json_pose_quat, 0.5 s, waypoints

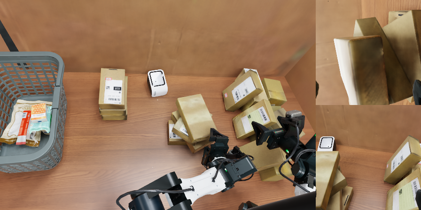R 284 -294 320, 92 17 -35, 18 -98 0, 103. L 283 -136 172, 91 -4 -41, -40 3 -91, 94. Camera -17 198 921, 52 -16 -84, -9 -99 13
{"right": {"position": [0.284, -0.294, 0.320], "rotation": [0.054, -0.817, -0.075, -0.570], "gripper": 0.103}, "left": {"position": [0.283, -0.136, 0.172], "rotation": [0.379, -0.576, 0.609, -0.392], "gripper": 0.094}}

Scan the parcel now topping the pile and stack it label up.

{"left": {"position": [0.329, -0.139, 0.156], "rotation": [0.374, -0.574, 0.614, -0.392], "gripper": 0.095}}
